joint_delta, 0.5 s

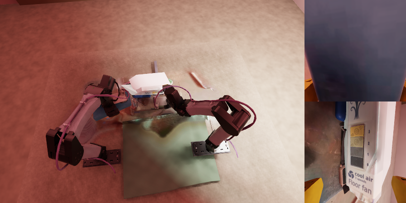R joints 42 91 37 15 18 -67, 332 -84 73, 76 27 -60, 61 3 79, 84. L joints -21 77 63 -63 -5 50, 256 228 139, 24 0 -97, -91 -34 -22, 81. Camera -161 27 948, 46 -3 -89, -9 -100 -2

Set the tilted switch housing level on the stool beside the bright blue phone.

R503567524598528486501 L511495481501514524479
